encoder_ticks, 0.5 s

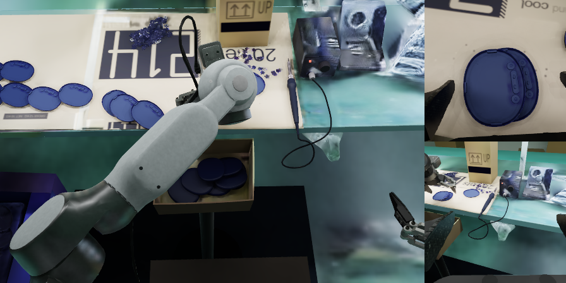R joints -99 63 74 134 41 -31 -26, 422 -327 199, 94 26 -23, 27 -96 0, 100. L joints -2 -89 29 -54 -104 30 -74, 736 8 17, 52 11 -84, 24 -97 2, 100. Camera 110 10 845, 53 -1 -85, -2 -100 0
919,2764,2885,3574,2517,1697,1751,100,2021,1036,2373,1437,868,2393,1211,100

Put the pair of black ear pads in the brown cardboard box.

919,2764,2885,3574,2517,1697,1751,100,1991,1043,2454,1456,817,2354,1234,50
